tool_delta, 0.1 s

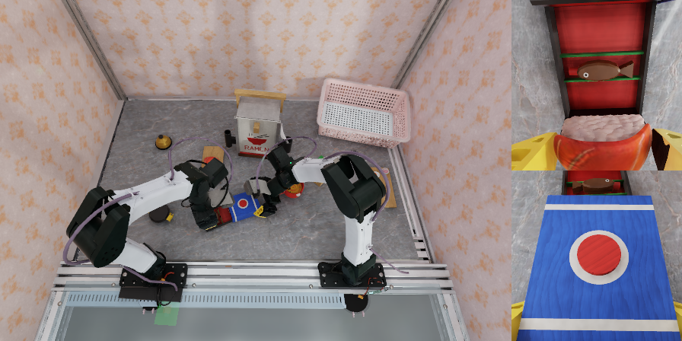R -3 912 405, -72 64 -26, -33 0 94, 78. L -159 874 346, 0 100 -1, 39 -1 -92, 60. Camera 939, 1 86 50, 100 -1 0

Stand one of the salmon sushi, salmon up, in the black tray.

R500500500500500500491 L502501500501504501496
